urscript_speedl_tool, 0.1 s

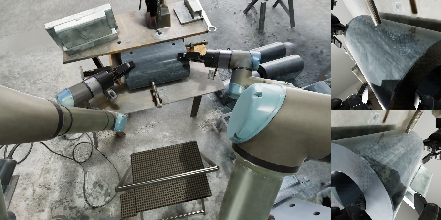R 41 587 569, -93 19 32, -34 -78 -53, 77. L -196 591 522, 65 25 72, -56 80 23, 70. Camera 730, -5 89 45, 100 5 0

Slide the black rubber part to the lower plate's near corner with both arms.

speedl(in_tool([0.000, -0.006, -0.010, 0.00, 0.00, 0.00]), a=5) # right
rq_move(32) # right
speedl(in_tool([0.000, -0.005, 0.013, 0.00, -0.03, 0.01]), a=5) # left
rq_move(51) # left
